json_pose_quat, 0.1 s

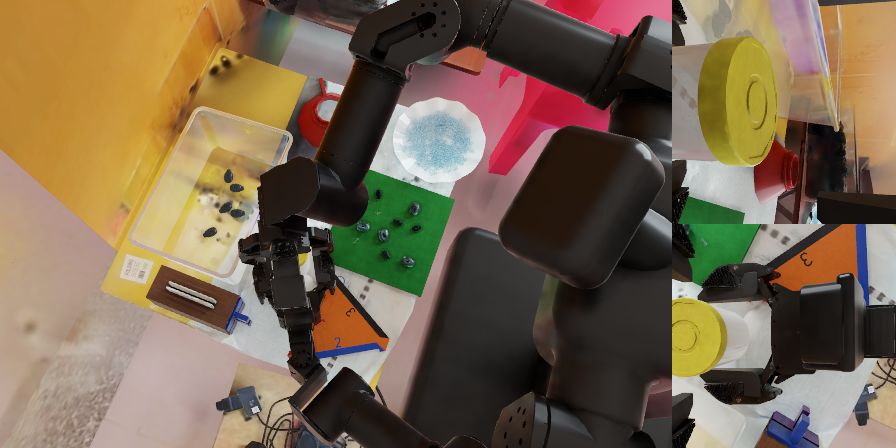R 432 28 142, 0 0 -100, 90 44 0, 82. L 453 -19 40, 44 -87 -21, -89 -45 0, 80. Camera 252 300 1317, 10 -29 -95, -95 -32 0
{"right": {"position": [0.432, 0.028, 0.142], "rotation": [0.000, -0.531, -0.847, -0.002], "gripper": 0.082}, "left": {"position": [0.453, -0.019, 0.040], "rotation": [0.330, 0.662, -0.405, 0.537], "gripper": 0.080}}

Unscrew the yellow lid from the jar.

{"right": {"rotation": [0.001, -0.532, -0.847, -0.002]}, "left": {"position": [0.454, -0.017, 0.039], "rotation": [0.329, 0.663, -0.404, 0.537], "gripper": 0.037}}
